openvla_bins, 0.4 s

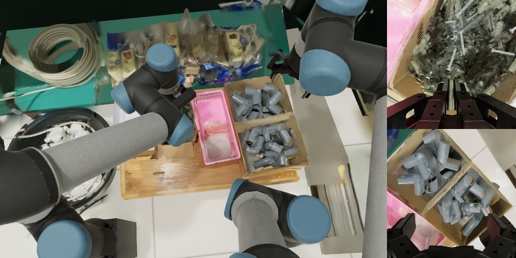R 257 -114 716, 1 38 93, 82 52 -23, 85. L -74 -76 937, 2 37 93, -75 62 -23, 6. Camera 933, -1 -37 -93

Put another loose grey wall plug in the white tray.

128 128 128 128 128 128 255 128 125 119 129 129 128 0
